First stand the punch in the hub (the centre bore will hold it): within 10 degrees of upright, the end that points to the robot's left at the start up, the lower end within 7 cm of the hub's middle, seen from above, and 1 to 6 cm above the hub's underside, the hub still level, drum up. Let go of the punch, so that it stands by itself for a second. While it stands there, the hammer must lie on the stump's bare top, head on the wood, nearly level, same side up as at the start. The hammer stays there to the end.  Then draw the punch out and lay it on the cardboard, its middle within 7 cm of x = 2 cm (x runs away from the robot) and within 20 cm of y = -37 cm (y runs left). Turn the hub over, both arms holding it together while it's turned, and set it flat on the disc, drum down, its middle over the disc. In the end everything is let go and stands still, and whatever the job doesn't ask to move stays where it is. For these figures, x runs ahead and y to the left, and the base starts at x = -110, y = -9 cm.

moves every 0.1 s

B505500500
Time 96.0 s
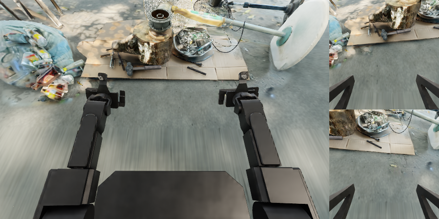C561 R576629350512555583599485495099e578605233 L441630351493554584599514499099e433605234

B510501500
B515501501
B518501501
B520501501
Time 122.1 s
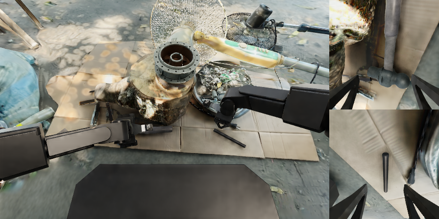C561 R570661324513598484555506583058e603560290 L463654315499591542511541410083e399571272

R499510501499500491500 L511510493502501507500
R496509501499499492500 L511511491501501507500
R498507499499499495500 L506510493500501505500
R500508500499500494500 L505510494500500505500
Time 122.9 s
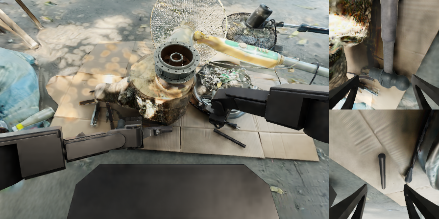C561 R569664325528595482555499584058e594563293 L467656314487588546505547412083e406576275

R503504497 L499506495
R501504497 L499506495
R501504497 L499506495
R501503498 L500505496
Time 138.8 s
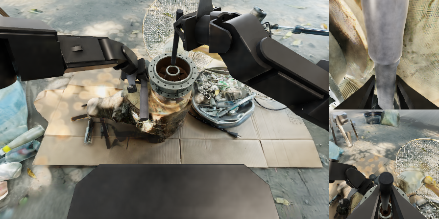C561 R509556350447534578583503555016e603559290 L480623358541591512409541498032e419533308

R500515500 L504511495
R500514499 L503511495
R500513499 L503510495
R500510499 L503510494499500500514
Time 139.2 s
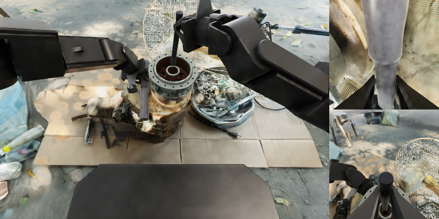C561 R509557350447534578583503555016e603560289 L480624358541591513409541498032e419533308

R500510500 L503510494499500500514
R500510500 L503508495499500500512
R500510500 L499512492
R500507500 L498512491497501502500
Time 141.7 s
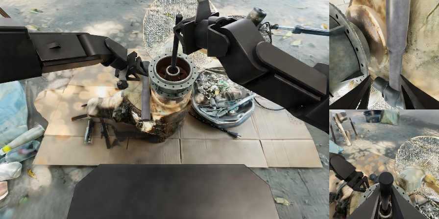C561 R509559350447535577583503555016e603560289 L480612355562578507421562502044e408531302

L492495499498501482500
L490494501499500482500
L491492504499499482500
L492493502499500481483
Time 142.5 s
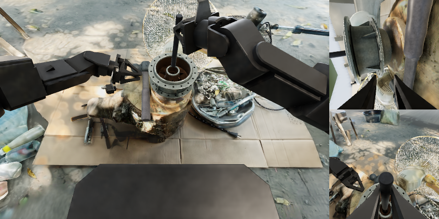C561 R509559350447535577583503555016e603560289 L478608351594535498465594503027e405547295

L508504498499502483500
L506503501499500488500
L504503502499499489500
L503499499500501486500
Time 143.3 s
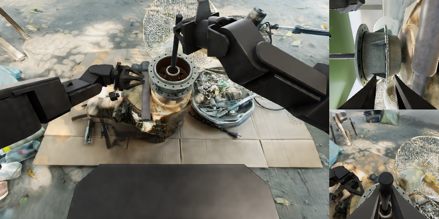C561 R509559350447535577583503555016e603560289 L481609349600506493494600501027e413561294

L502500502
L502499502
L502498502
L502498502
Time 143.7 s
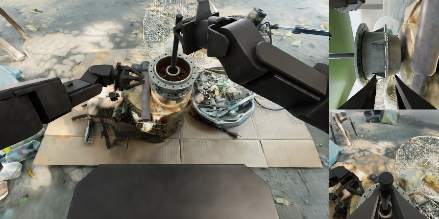C561 R509559350447535577583503555016e603560289 L481609349600505493495600501027e414561294

L502499501
hold
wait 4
R500503500
R500504500
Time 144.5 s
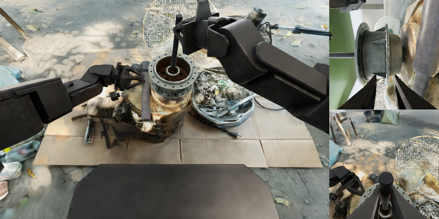C561 R509559350447535577583503555016e603561289 L481609349600505493495600501027e414561294

R500509499
R500513500
R500516500
R502517501
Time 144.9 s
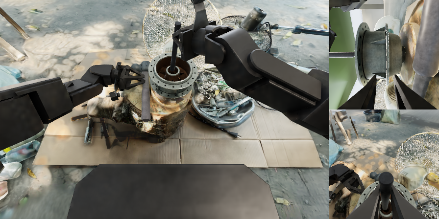C561 R509564350447535577583504556016e603563287 L481609349600505493495600501027e414561294

R501516501
R502517501
R502518502
R502519502
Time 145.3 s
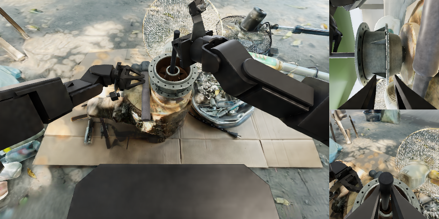C561 R509570350447535577583504555016e603565285 L481609349600505493495600501027e414561294

R501522501
R501524500
R501523500
R501520501
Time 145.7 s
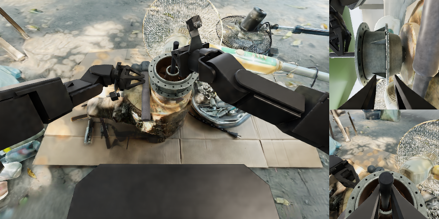C561 R509579350447536577583504555016e603569283 L481609349600505493495600501027e414561294

R500514501
R500511500e498509494
R499509499e498509494
R500508501
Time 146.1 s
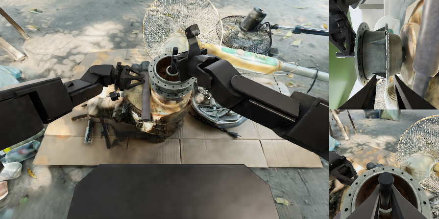C561 R508583350447536577583503555016e602571281 L481609349600505493495600501027e414561294

R500505501
R500504501
R500504501
R500504501
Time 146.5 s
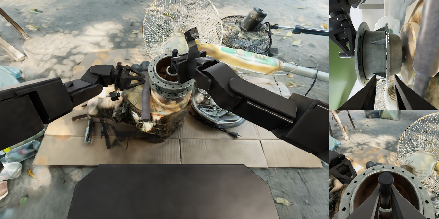C561 R508585350447536577583504555016e602572281 L481609349600505493495600501027e414561294

R500503501
hold
hold
R499499499501500500532
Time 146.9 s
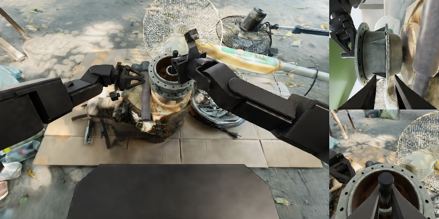C561 R509586351448536577583503555018e602572280 L481609349600505493495600501027e414561294

R500500499501500500532
R499501499500499500527
R500501499499500500508
R501501500
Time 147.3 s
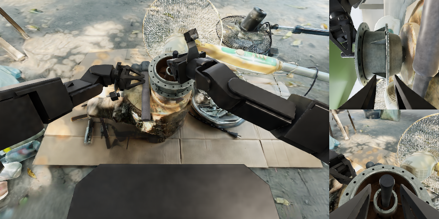C561 R508586351447535577583503555046e602572280 L481609349600505493495600501027e414561294

hold
hold
hold
hold
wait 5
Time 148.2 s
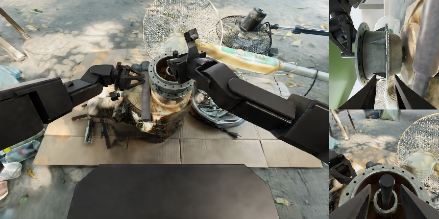C561 R508586351447535577583503555046e602572280 L481608349600505493495600501027e414561294

hold
hold
hold
hold
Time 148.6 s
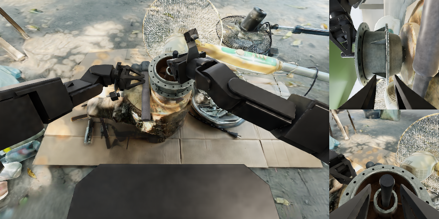C561 R508586351447535577583503555046e602572280 L481608349600505493495600501027e414561294

hold
hold
hold
R500501500500500500460
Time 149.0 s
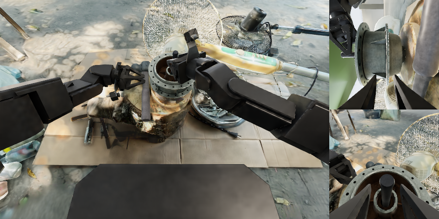C561 R508586351447535577583503555039e602572280 L481608349600505493495600501027e414561294

R500501500500500500460
R500501500500500500467
R500501500500499500485
R500501500500499500484
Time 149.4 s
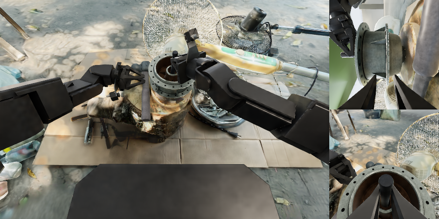C561 R508586351447535577583503555016e602572280 L481608349600505493495600501027e414561294

R501502500500500500484
R502502500
R501502500
R502501500
R501502500
R501499500
R500497500
R500490501
R500484501
R499475499
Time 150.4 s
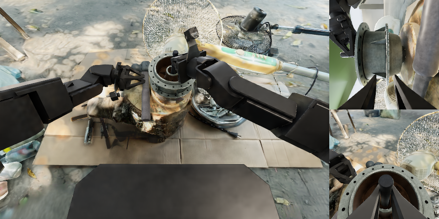C561 R508585351448537577583504555016e602572281 L481608349600505493495600501027e414561294

R499466499
R499461500503499502490
R500461500503499501490
R500459500503499501490
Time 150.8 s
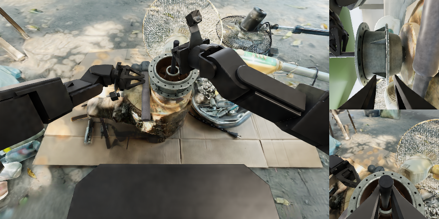C561 R509575350448538576583504555016e602568284 L481608349600505493495600501027e414561294

R501456500503499502490
R502454500503499501490e501489509
R503453499503499501490e501488509
R514459493502499499490
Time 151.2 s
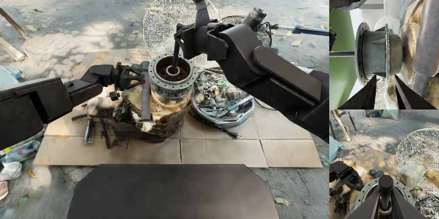C561 R510562350447540575583504556016e604563286 L481608349600505493495600501027e414561294

R524466486501497495490
R521478490502498496490
R524485491501498496490
R525491484498495494490
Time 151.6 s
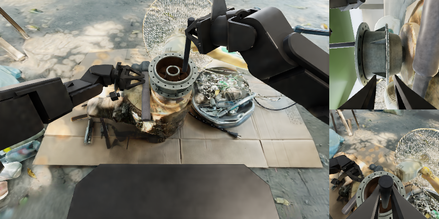C561 R518558344446547570580501560016e612557284 L481608349600505493495600501027e414561294

R535489482499496492490
R527487492501499495490
R522488490501498495490
R524491484499496493490
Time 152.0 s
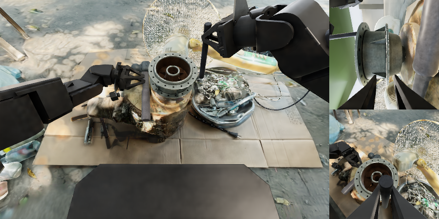C561 R528558338448555565576497564016e621551278 L481608349600505493495600501027e414561294

R536490482499496492490
R527488491501499495490e520488481
R523496492500499494490e515491482
R521506486498495493490
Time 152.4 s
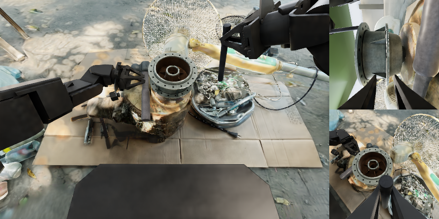C561 R538556333450562561572491569016e630545270 L481608349600505493495600501027e414561294

R529514485496496491490
R530519490496498491490
R523525492496497492490
R523532492495497491490
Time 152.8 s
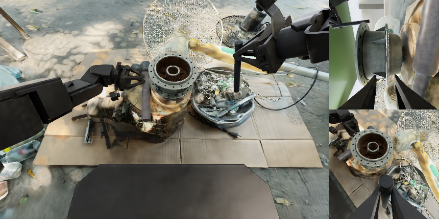C561 R547564327454571553566487574016e636540262 L481608349600505493495600501027e414561294

R519522497497500494490
R518520497497500494490
R519524495497498492490
R526531495496498490490
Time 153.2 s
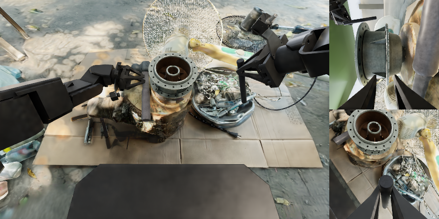C561 R553574324458578547561485578016e638538258 L481608349600505493495600501027e414561294

R520523497497499493490
R519522497497500494490
R520526495497498492490
R526533493495498490490e503501490
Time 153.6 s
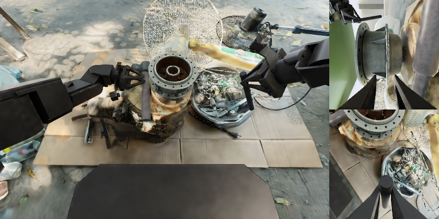C561 R559583321464583542555483582016e639537255 L481608349600505493495600501027e414561294

R520523497496500493490e502502493
R518523496496499494490
R521523497498497492490
R527531495496498490490
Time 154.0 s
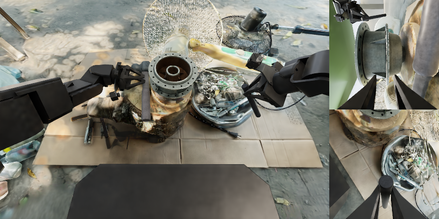C561 R565593319470589536549482585016e640537253 L481608349600505493495600501027e414561294

R520523495496500493490
R518523495497500494490
R521526494497497492490
R527532492495497490490
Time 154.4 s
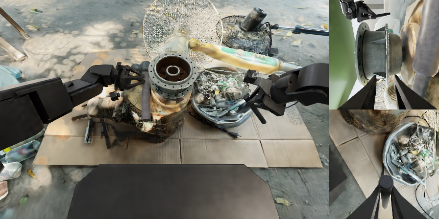C561 R571603316477593530544482588016e640538253 L481608349600505493495600501027e414561294

R521523496497500493490
R520523495496500493490
R522527493496497491490
R525532493496497490490
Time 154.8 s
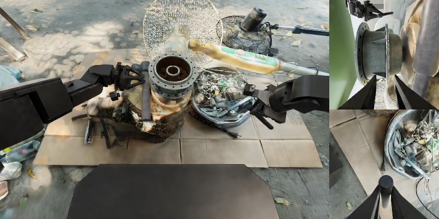C561 R578613313487596524538482591016e639539253 L481608349600505493495600501027e414561294

R517523495497499494490
R514524494496499494490
R514530494496496492490
R515536494495496491490
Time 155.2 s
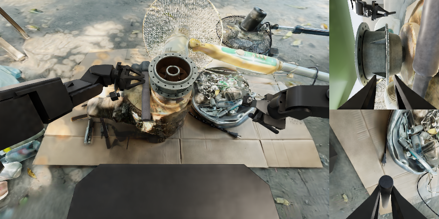C561 R584623310495598519532483593016e638541254 L481608349600505493495600501027e414561294

R510524495496499494490e495514502
R506525495496498494490e493517503
R505531498497497492490
R504537499496497491490
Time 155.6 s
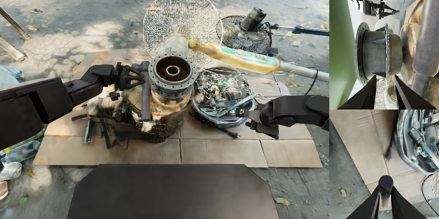C561 R586634308504599514527486595016e635547256 L481608349600505493495600501027e414561294

R503526498496498495490
R505527495496498494490
R506533496496497491490
R503540495495496491490
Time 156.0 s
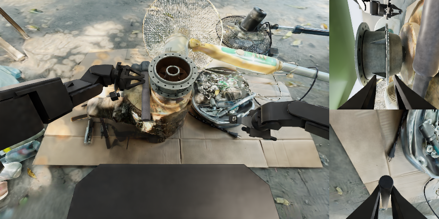C561 R588645307513599509521488597016e631553260 L481608349600505493495600501027e414561294

R500528496496497494490
R504527495496498493490
R507532496496497491490
R506540496495497490490
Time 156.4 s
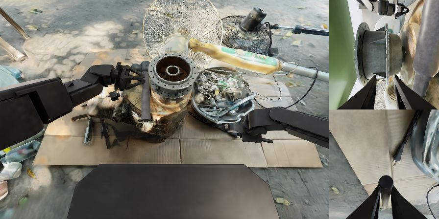C561 R588656305522597505515492598016e625560265 L481608349600505493495600501027e414561294

R501529495496497494490
R504528495496498494490
R509531497496497491490
R508535497496497490490
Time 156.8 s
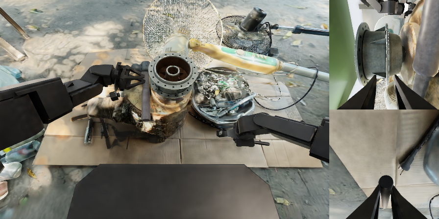C561 R589668304531595501511496599016e618567269 L481608349600505493495600501027e414561294

R502525495497497494490e482518504
R504519496498499495490e487514501
R505519498498500496490
R507517501499500496490
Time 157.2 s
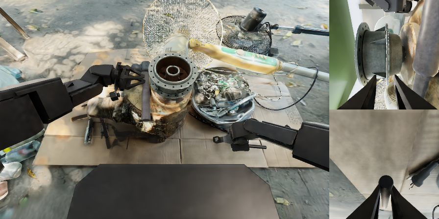C561 R589676301535594498508500600016e612573270 L481608349600505493495600501027e414561294

R503514501499499497490
R503511501
R504510501
R504509501
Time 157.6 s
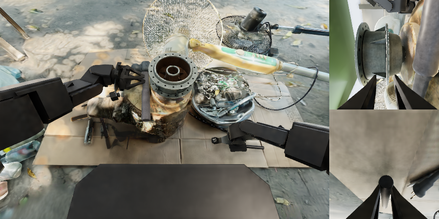C561 R589680302536593497507500600016e608575272 L481608349600505493495600501027e414561294

R503509500
R502506501
R503505501
R502506501
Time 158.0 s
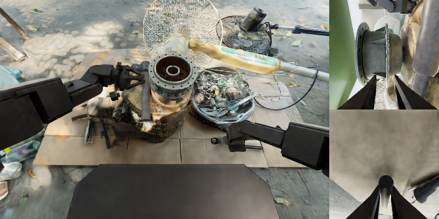C561 R589682302536593497507500600016e607576272 L481608349600505493495600501027e414561294

R502504501
R502502501
R501502501501500499514
R501502501501500499514
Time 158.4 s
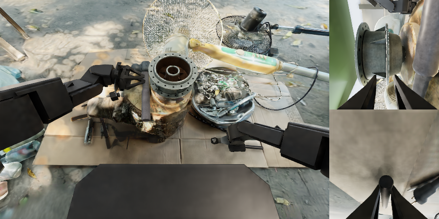C561 R590683302536593498508500600021e606576272 L481608349600505493495600501027e414561294

R501502500500499499513
hold
hold
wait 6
R500495500
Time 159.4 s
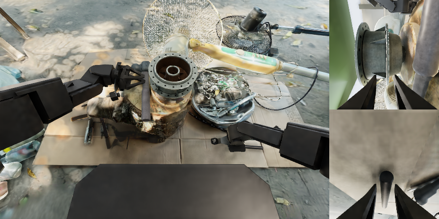C561 R590683302538593498507500600028e606576272 L481608349600505493495600501027e414561294

R500490500
R498478502
R501468501501500502500
R501464506504497505500
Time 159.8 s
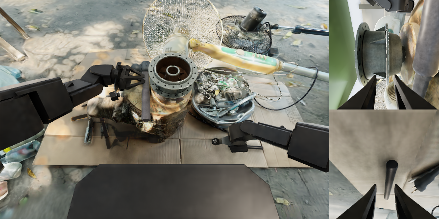C561 R590676300538593498505500600028e611573271 L481608349600505493495600501027e414561294

R497462511506493509500
R493462515509490511500
R493462516511489512500
R493463513510488513500
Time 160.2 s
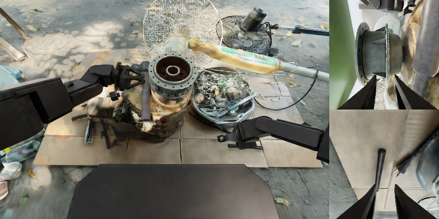C561 R587664304523597512491490599028e622563267 L481608349600505493495600501027e414561294

R494463514510488513500
R494462514510489512500
R495462513511489512500
R494462513511488513500
